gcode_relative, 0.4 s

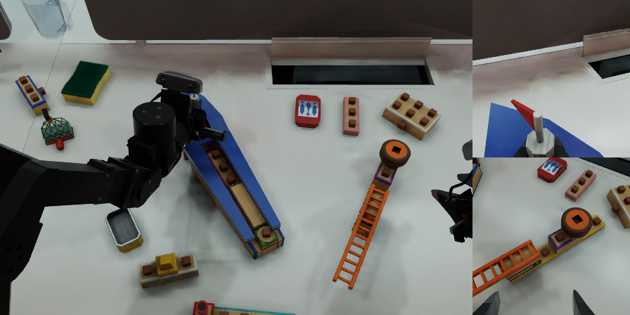R 324 -307 189, 65 40 -65, 53 -85 1, 50. L 546 86 105, 93 -26 -28, -27 -96 -2, 15. Camera -3 -8 719, 57 2 -82, 3 -100 0

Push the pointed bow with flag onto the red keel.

T1 G91 G1 X0.0 Y0.0 Z0.0 A0.0 B0.0 C0.0 S51.5
T2 G91 G1 X-0.4 Y-3.0 Z-5.3 A0.0 B-0.5 C0.1 S0.0
